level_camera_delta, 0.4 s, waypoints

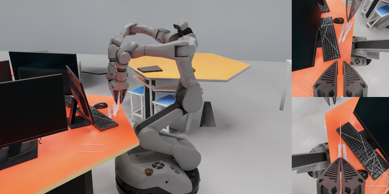R -234 679 1908, 3 92 -40, -100 0 -6, 0. L -173 629 1638, -13 95 29, 91 0 41, 20. Base. Camera 814, 0 34 94, 100 0 0

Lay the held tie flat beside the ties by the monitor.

R527503415497484501500 L495507571504520503501 B500500500
